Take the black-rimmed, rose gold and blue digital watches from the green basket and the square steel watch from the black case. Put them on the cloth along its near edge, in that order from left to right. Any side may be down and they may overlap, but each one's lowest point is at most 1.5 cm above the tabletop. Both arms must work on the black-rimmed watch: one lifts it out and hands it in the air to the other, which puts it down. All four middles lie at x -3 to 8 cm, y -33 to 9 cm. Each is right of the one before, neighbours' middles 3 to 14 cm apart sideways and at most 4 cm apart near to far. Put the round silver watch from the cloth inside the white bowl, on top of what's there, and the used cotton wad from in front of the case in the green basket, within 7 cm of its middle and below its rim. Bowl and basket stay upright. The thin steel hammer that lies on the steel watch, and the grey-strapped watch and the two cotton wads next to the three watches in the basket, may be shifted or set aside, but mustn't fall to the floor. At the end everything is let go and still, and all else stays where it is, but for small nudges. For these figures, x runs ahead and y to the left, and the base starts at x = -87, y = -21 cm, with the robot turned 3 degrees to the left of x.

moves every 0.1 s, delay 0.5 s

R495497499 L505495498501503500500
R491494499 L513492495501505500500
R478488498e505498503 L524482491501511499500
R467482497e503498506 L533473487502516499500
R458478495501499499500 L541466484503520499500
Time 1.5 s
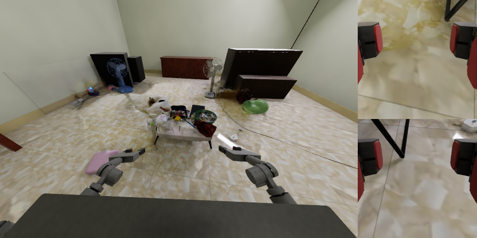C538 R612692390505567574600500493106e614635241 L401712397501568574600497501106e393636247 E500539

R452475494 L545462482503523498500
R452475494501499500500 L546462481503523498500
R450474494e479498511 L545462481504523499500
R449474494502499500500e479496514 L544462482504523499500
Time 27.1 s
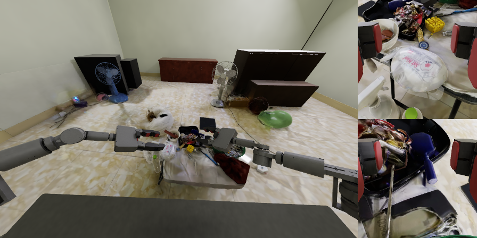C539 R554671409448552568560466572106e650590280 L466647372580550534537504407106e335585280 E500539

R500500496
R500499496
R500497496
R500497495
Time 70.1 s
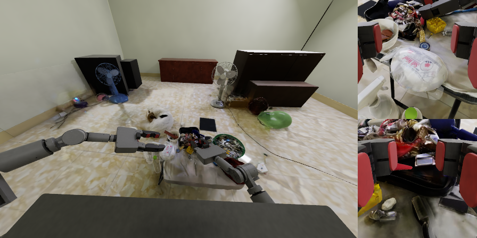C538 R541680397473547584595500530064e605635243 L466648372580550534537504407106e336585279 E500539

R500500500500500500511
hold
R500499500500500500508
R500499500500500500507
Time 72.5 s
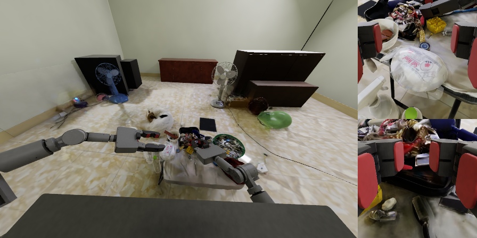C538 R541680397473547584595500530056e605635243 L466648372580550534537504407106e336585279 E500539

hold
R500500500500500500517
hold
R500499500500500500505
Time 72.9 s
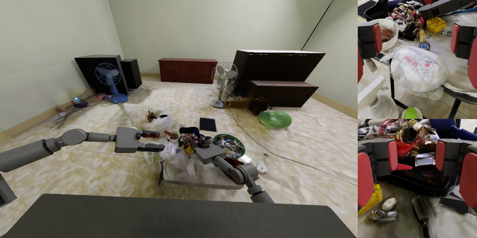C538 R541680397473547584595500530065e605635243 L466648372580550534537504407106e336585279 E500539

R500499500500500500514
R499498499498498502540
R498496499497496503540
R497490498494492506516
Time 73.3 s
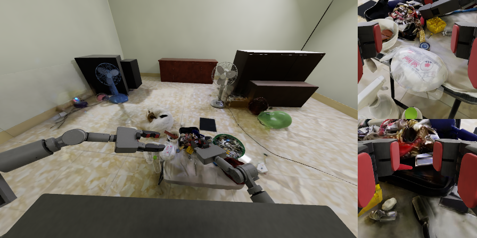C538 R541680397473547584595500530053e605635244 L466648372580550534537504407106e336585279 E500539

R495486497492488509505
R495484496490485512508
R494481496488484515500
R500487497492480509500e521477536
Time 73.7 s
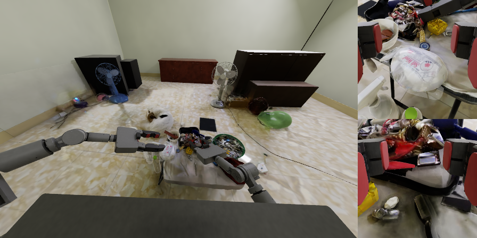C538 R540680396471548583595503532097e609634246 L466648372580550534537504407106e336585279 E500539

R504495498497477503500e503480537
R502496497499478502500
R503496498500481502500
R504503501500487501500
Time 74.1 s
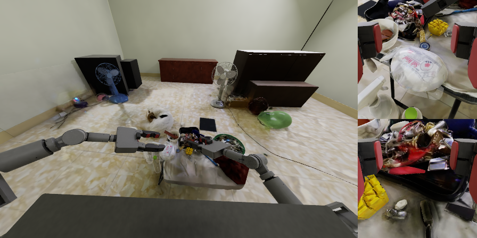C538 R539675395449552569586521547106e625628258 L466648372580550534537504407106e336585279 E500539

R502502503501491501500
R506502508500495500500
R507498513
R500493505500496500500
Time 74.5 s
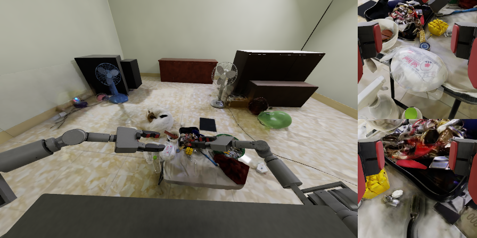C538 R541675394429552547566528570106e629619273 L466648372580550534537504407106e336585279 E500539

R492489495500494500500
R482493485500494500500
R478499480500496500500
R485507485
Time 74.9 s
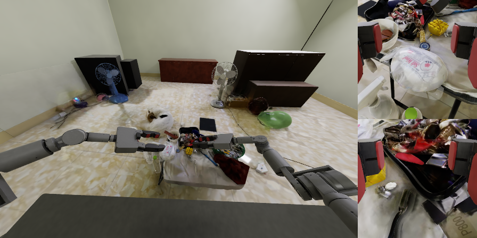C538 R543677395424552538557528577105e624611286 L466648372580550534537504407106e336585279 E500539

R494512493e491506496
R499512499e489502500
R500514499
R499506500
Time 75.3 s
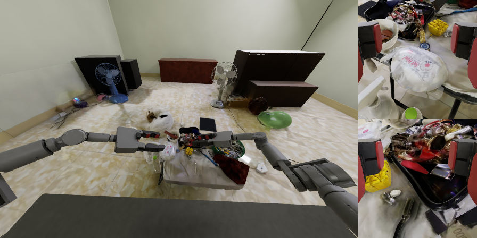C538 R539673394421551533552527581106e621608290 L466648372580550534537504407106e336585279 E500539

hold
R500501500500501500500
R499501500500503500500
R498501501499506500500
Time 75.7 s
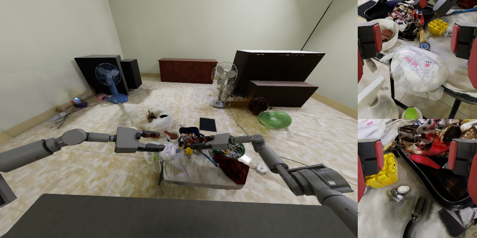C538 R536677391421552532551527582105e619611288 L466648372580550534537504407106e336585279 E500539

R498501501499509500500
R498503502499513500500
R497503503500516500500
R495501505500519500500
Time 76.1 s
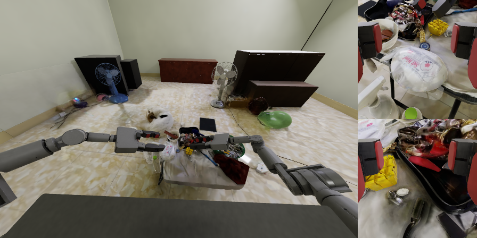C538 R535677392421551533551527582106e619612287 L466648372580550534537504407106e336585279 E500539

R495504505499522500500
R494500507500523500500
R493500507501523500500e469519465
R495501507500524499500e450519465
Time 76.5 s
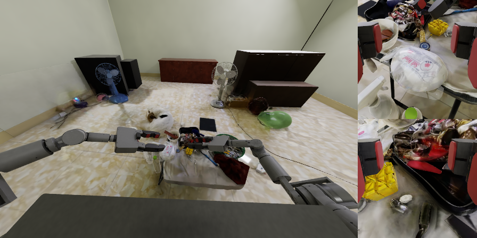C538 R533677393426551545563527572106e621620275 L466648372580550534537504407106e336585279 E500539

R496502507500524499500
R498501508500524500500
R499501508500523500500
R498502506499520500500
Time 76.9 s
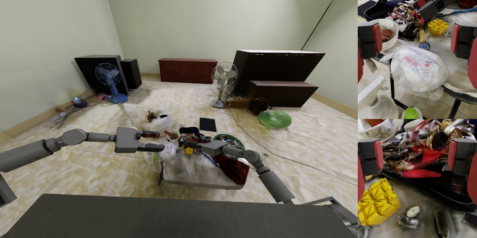C538 R532677396445550566583528548106e617629260 L466648372580550534537504407106e336585279 E500539

R497501505499517500500
R498501504500514501500
R498500503500511500500
R496499502500507500500
